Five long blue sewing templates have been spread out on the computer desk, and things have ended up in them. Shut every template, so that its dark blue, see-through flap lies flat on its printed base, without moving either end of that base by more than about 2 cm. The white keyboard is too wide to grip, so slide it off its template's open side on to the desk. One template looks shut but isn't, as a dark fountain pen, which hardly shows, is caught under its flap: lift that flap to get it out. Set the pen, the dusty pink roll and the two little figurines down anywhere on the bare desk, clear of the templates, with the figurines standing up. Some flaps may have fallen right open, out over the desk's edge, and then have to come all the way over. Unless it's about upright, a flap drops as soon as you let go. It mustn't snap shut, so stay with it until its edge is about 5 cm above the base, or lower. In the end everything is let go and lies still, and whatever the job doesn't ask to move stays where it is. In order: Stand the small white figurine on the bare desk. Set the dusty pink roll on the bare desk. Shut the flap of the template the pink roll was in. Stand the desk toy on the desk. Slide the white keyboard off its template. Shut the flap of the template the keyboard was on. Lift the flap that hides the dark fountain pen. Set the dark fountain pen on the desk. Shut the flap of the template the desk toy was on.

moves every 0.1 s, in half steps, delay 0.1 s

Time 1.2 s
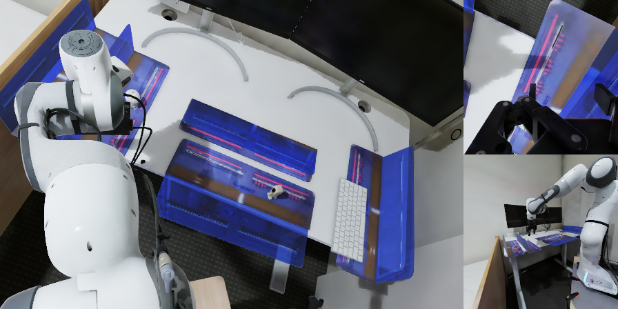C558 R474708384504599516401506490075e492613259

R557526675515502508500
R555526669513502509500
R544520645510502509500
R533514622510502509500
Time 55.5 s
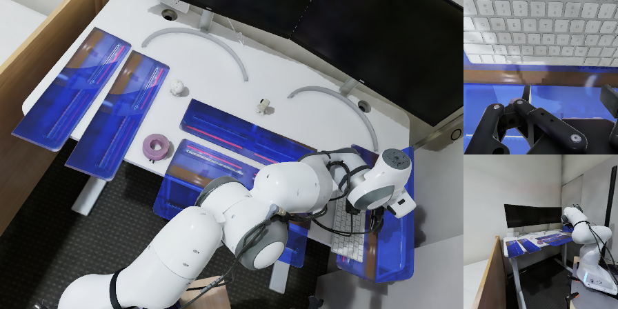C558 R691729335543589486528502596087e551659303

R519500503
R510500507
R506500508
R506498505
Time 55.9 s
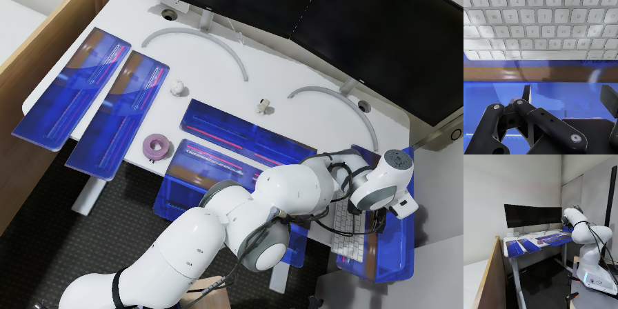C558 R693730335543589485530502596087e553661303

R504498504
R504498501
hold
hold
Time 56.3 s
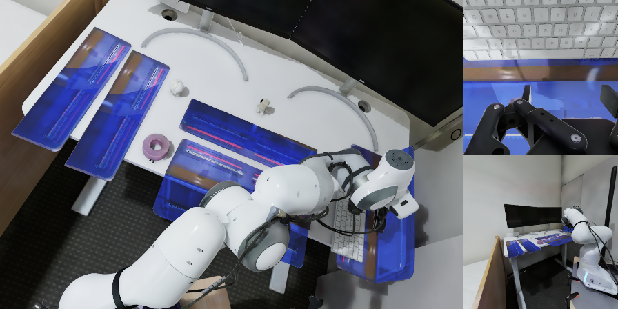C558 R694729336544589486531500595087e553662303

hold
hold
hold
hold
R507522495
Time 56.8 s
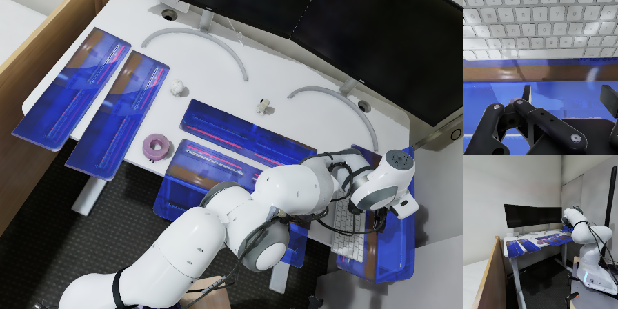C558 R694729336544589486530500595087e553663303

R514546491501496501500
R519564488
R528572487500494500500
R527562494503494497500
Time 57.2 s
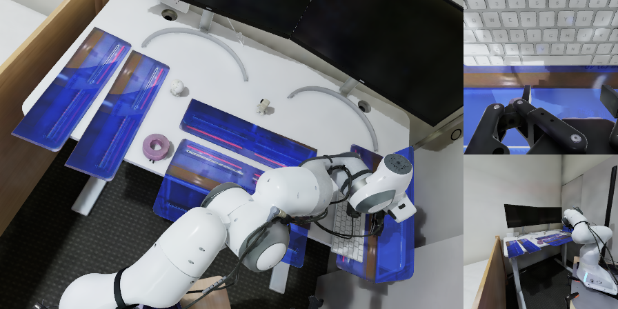C558 R694736333541590485530502595087e555665303

R524548503504494496500
R519534509505496494500
R516524512505496494500
R511520512505496494500
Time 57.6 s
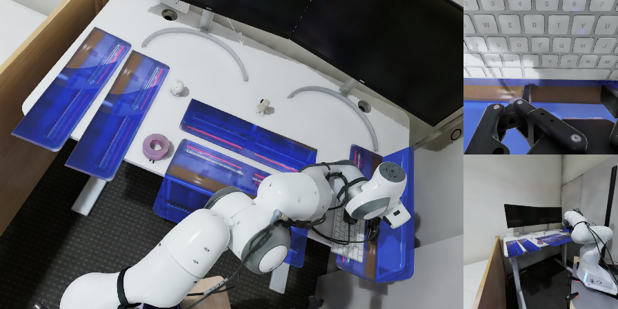C558 R696743332541590485528503596087e557669303

R509520511507498495500
R509516508507498495500
R507514507506498497500
R507514507506498497500
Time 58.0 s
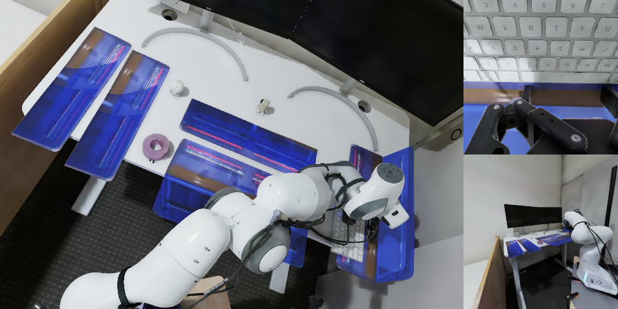C558 R696744332542589485528503596087e557670303

R505514507506498497500
R505514507506498497500
R505514507506498497500
R504514504
R500512500
R496512499
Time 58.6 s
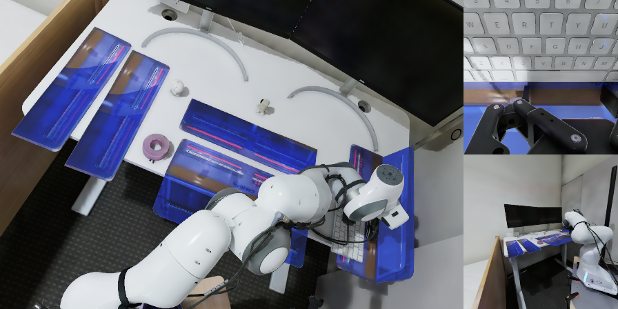C558 R697744333544589488527500596087e557670302

R496512499
R496512499
R496512499
R494512497
R496512499
R494512497
R494512497
R497504497
R500496497
R497496497
R493496499
R489496501
R485496502
R478496504
R471496506
R464496508
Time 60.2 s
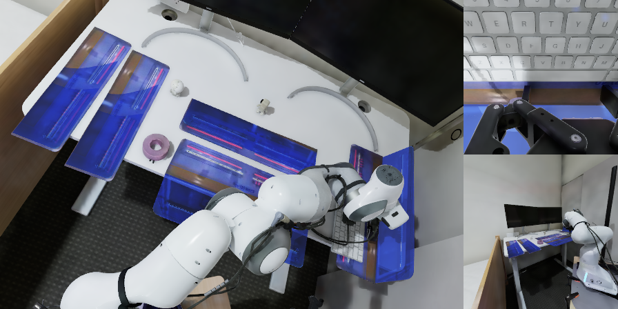C558 R697744333545589488527499596087e557669302

R459498509
R459498506
R462498503
R467498500
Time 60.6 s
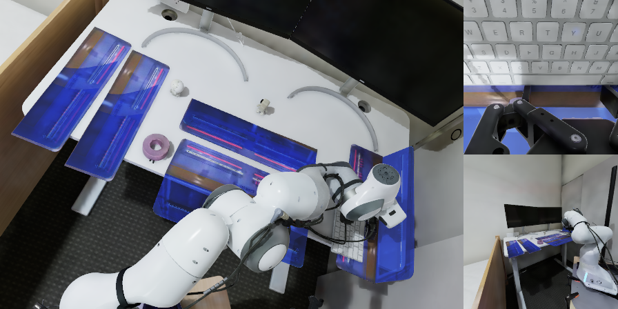C558 R696744335545588489526499597087e555667303

R469498499
R472498499
R473498497
R473502497
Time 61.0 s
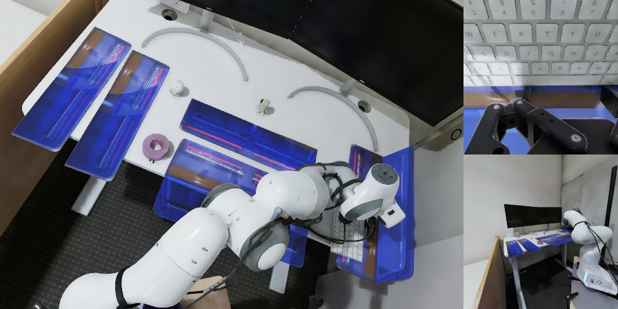C558 R695744335545588489526499597087e555667304

R476506497
R476508497
R480508495
R481508497
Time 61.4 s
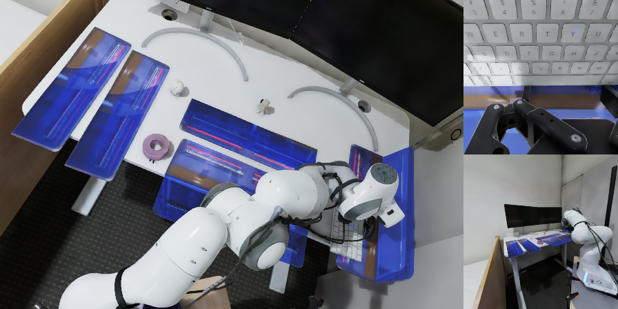C558 R694744335545589489526499597087e554666304

R481508497
R481508497
R481508497
R483508495
R484508497
R487508496
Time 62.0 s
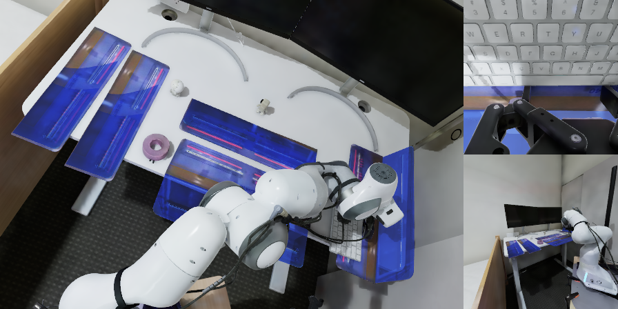C558 R693744335545589489526499597087e554665304

R490508496
R493508496
R494508497
R496508496
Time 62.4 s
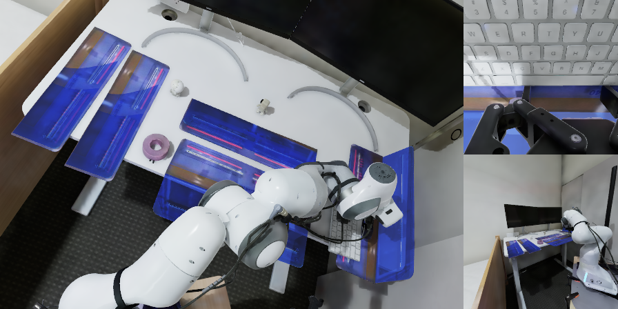C558 R693744335545589488526500597087e553664304

R496508496
R496508496
R496508496
R496508496
R496508496
R496508496
R496508496
R496502496
R498496496
R496496496
R491496498
R487496499
R480496501
R475496504
R471496506499506501500
R466496507500506500500
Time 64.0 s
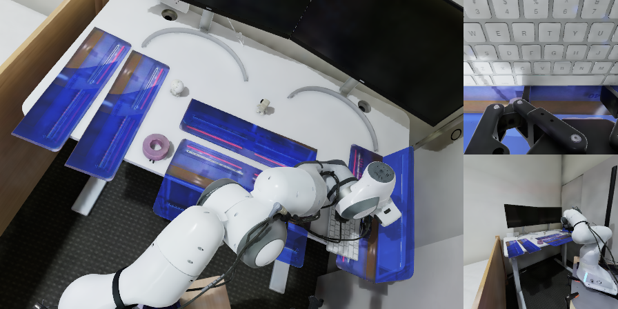C558 R690744336544589488526500597087e551663305

R465496506500506500500
R464496508499506499500
R463496505499506499500
R463496505
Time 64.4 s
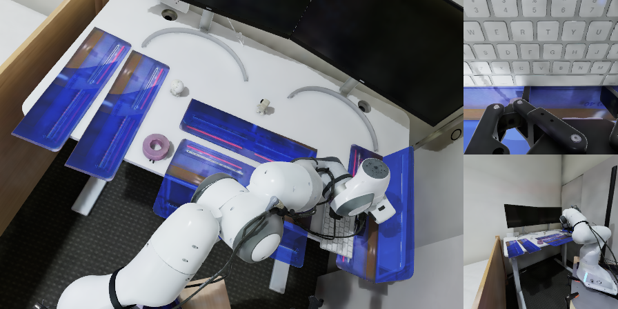C558 R685745337543589488528500596087e548659307

R466496505
R468496503
R468496503
R472496501
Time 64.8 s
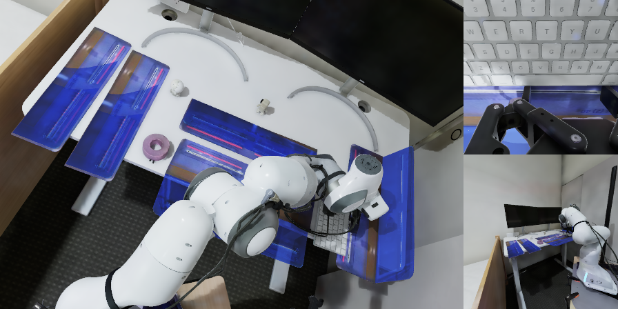C558 R680745339543589487529500596087e544656308

R475496501
R482496500
R486496498
R493496496
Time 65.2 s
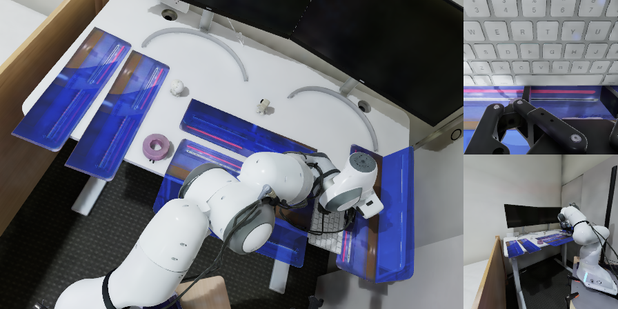C558 R676745340543589487529500596087e542654309

R498496496
R501496496
R501496496
R501500496
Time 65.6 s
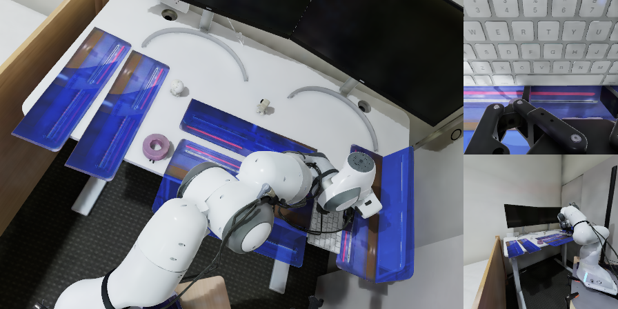C558 R676745340543589487528500596087e541654309

R504504496
R504506496
R504506496
R504506496
R504506496
R504506496
R504506496
R504506496
R504506496
R504506496
R504506496
R504506496
R504506496
R504506496
R504506496
R504506496
R504506496
R504506496
R504510496
R504512493
R504514493
R504516493
R505516491
R508516491
R511516491
R512516489
R515516489
R518516489
R518516489
R518516489
R518516489
R518516489
R518516489
R518516489
R518516489
R518516489
R518516489
R518516489
R518516489
R518516489
R518516489
R521516489
R524516489
R528516487
R530516487
R535516485
R537516485
R537516485
R537516485
R536516487
R535518485
R533518487
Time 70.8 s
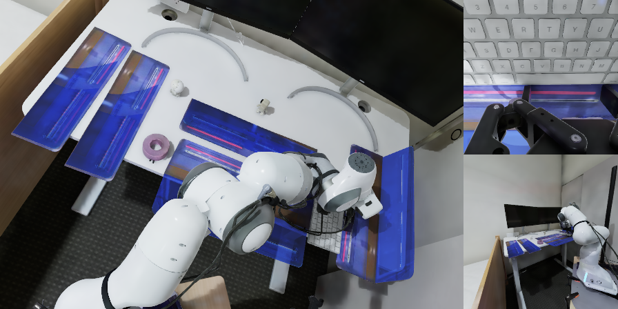C558 R676745340543589488529500596087e541654309

R533518487
R533518487
R533516487
R533518487
R533516487
R533518487
R533518487
R533518487
R500500500500500500500
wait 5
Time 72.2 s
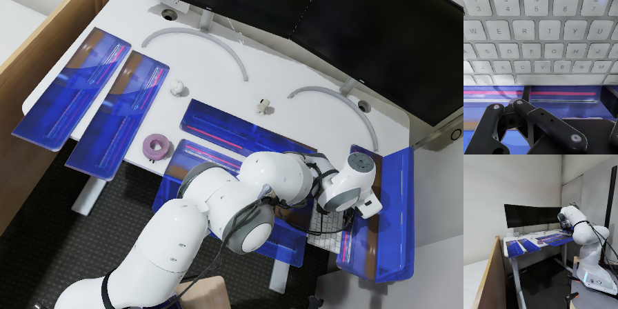C558 R676745340543589487528500596087e541653308

hold
R508468497501502499500
R512434495504504498500
R525400487514522491494
R537368483525538485494
R544362475532552480493
R544372475537556477500
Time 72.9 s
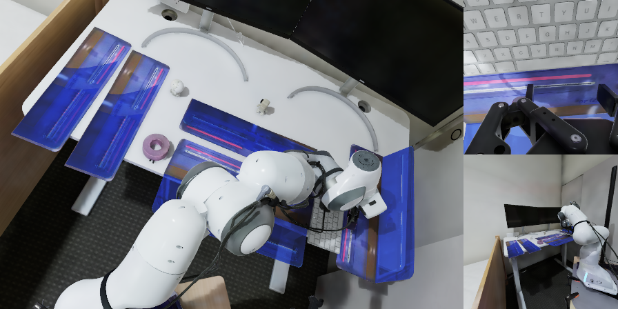C558 R678734338546588489540490591080e540650307

R544388475538560475495
R544398478538560475500
R550404480538562473500
R556404483538560470500
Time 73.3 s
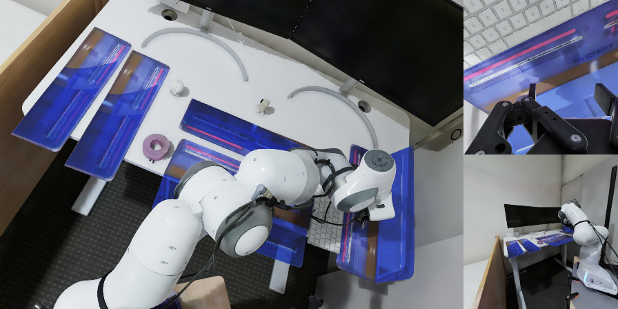C558 R682723334551586490563471572075e538647306

R564408483539560468500
R571412484539560465500
R580420483538560464493
R587424487535560464493
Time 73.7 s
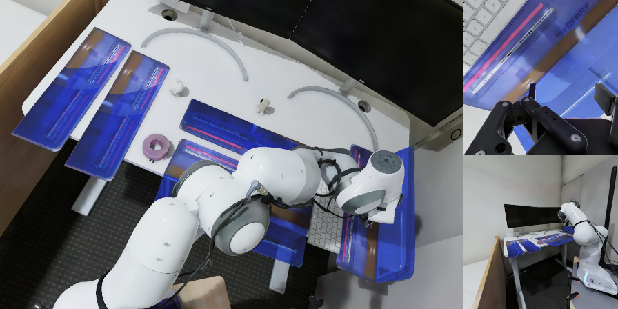C558 R687715330556582489577453542073e537648307

R594430491535560464493
R599434495533560463500
R602442498532556464500
R603450499531554466500
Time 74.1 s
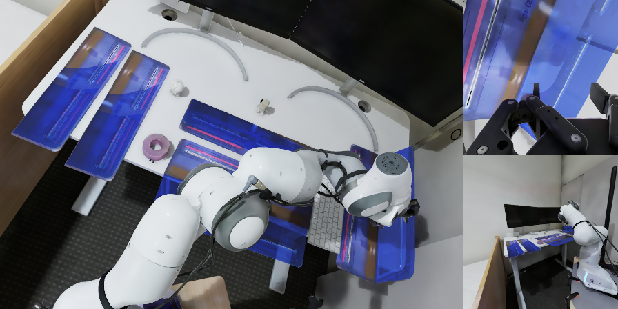C558 R695710325562577484578438507066e540653309

R592456502525544472500
R580462507520536478500
R563466514513524482500
R551466519511518485500
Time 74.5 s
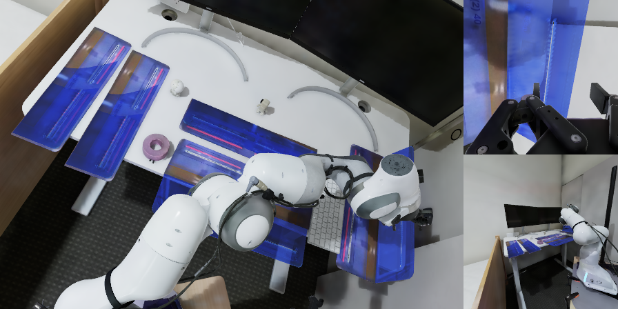C558 R704708322566572480571431484066e546660309

R538466524505510488500
R530468524502504491500
R525468526501502493500
R522470523501500493500
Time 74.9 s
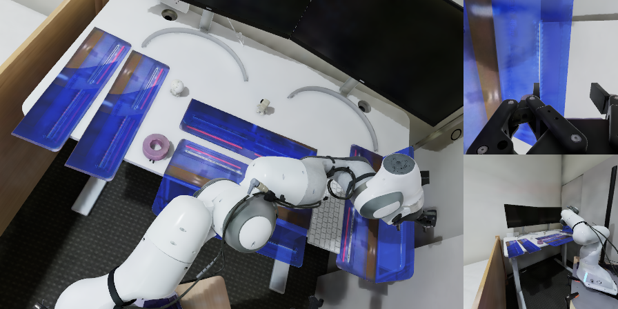C558 R707708322567571478568430479066e548663309

R521470522
R521470522
R518470525
R516470530500496494500
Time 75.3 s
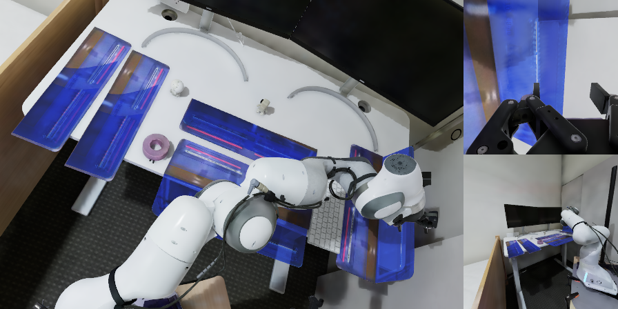C558 R708708321567571477567430478066e549664308

R509472535501496496500
R504476531
R500484521
R500492508
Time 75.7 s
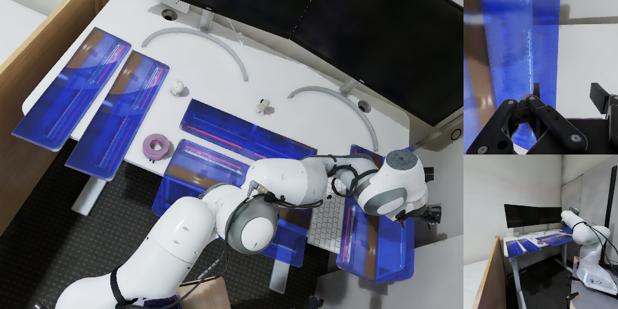C558 R709705325568570478566428479066e550666308

hold
R500500494
R498502496
hold
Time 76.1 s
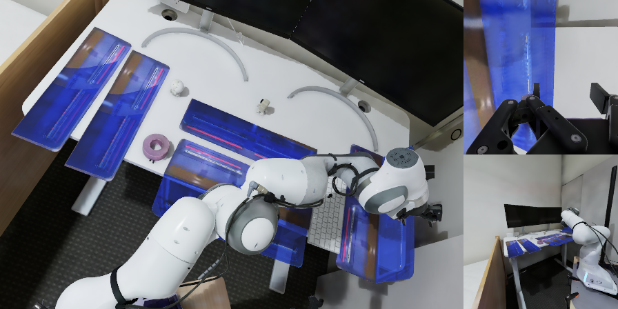C558 R710704325568570478566428479066e551666308

hold
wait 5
R504524498500498500495
R511548497500498500495
R518570495500498500495
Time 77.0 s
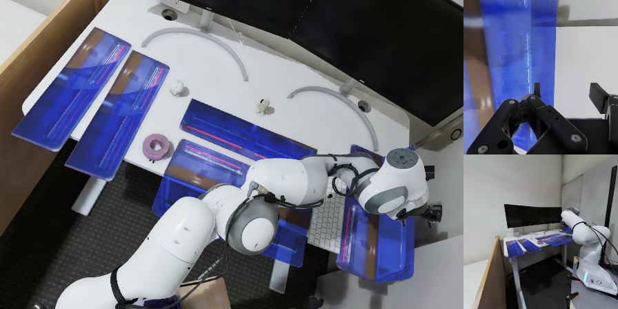C558 R709706325568570478567429479061e551667308

R528578493
R513560501500496497492
R495540509500496494493
R463514520503496497486
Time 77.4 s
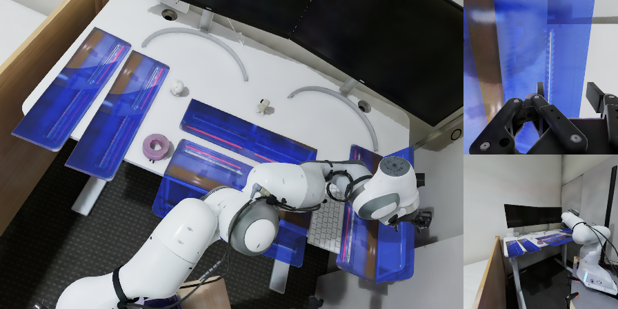C558 R710717324566571477568430480053e551669309

R435498527504496501491
R412504531506498511485
R397520534508498521491
R401528529510498528486
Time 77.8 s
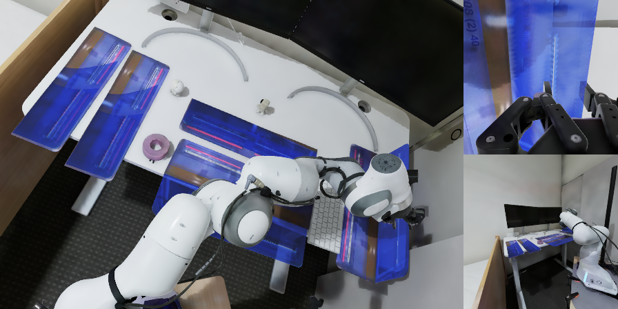C558 R703716328566572479569431479035e546666312

R409534517510498531493
R427526509510498528492
R442516504508496524500
R459506501507494517500
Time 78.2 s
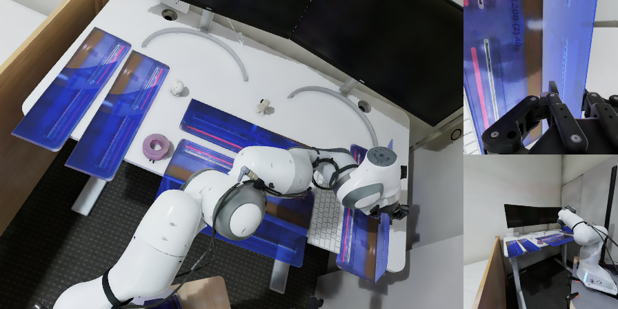C558 R693721331557580480576440476024e541661314

R472502501505494512500
R479500500505494510500
R483500501503494508500
R486500501503494506500
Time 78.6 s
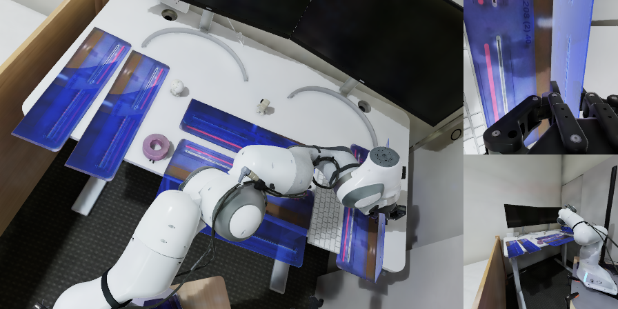C558 R691721331555582482578442475024e540659313

R487498499503494506500
R490496499502496504500
R493496499
R496496499
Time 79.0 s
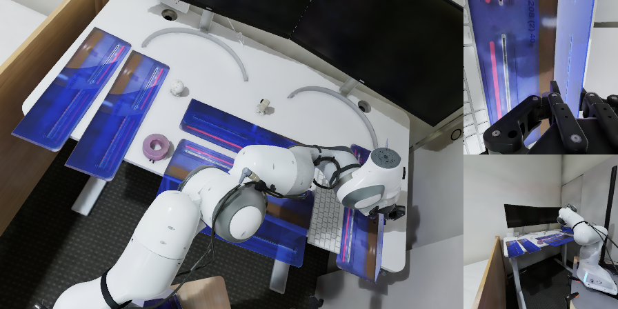C558 R690721331554583483579444476024e540658313

R497500500
hold
hold
hold
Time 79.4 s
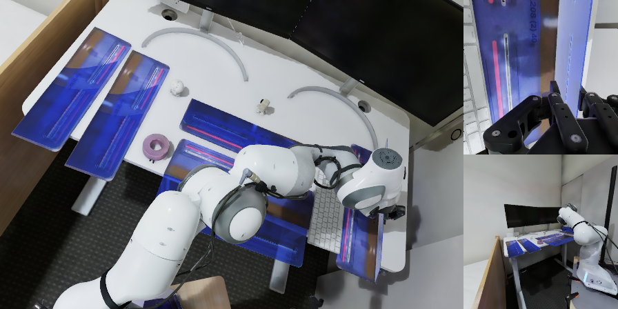C558 R689721332553583484580445476024e540657312

hold
R504500498
R504500498499500499476
R504500498499500499476
R504500498499500499479
R504500498499500499489
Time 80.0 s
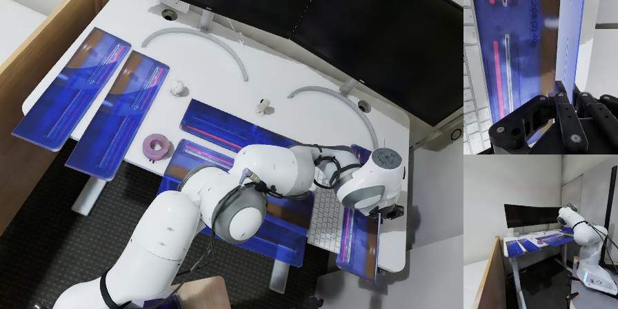C558 R689721332553583484580445476004e540657312

R504500498
R504500498
R504500498
R504500498
R504500498
R504500498
R504500498
R504494498
R504490498
R506486497
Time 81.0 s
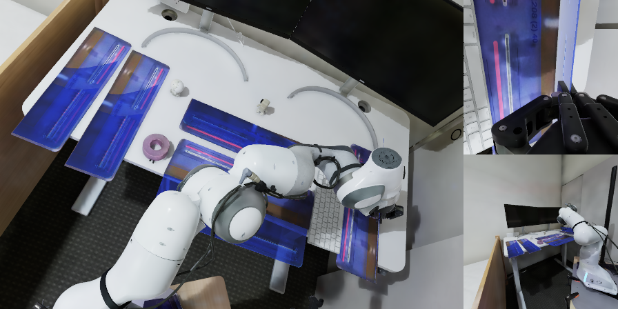C558 R689721332553583484580445477004e540657312

R506482497
R508482497
R512482495
R518482495
R522482493
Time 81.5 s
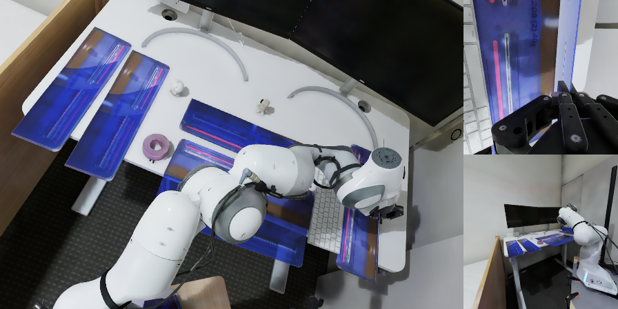C558 R689721331553583484580444477004e540657312

R520486496
R517490499
R511496502
R509500505
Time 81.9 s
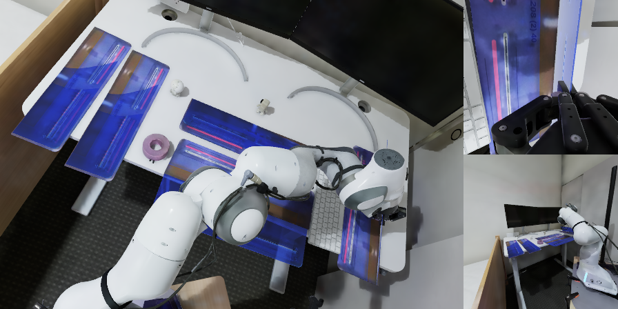C558 R691721330553583483580444477004e541658312

R509500505
R509502505
R509500505
R509500505
R509500505
R509500505
R506500505
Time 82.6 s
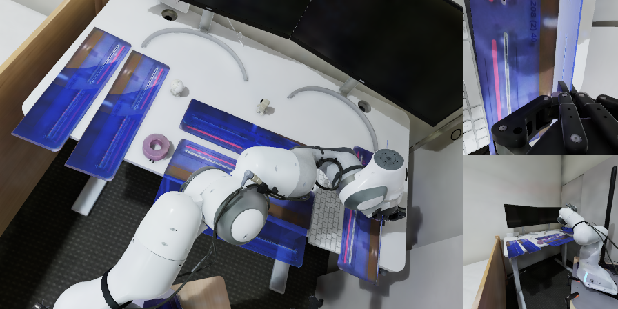C558 R691721330553583483580444477004e541658312

R504500504
R502500504
R499500504
R499500504
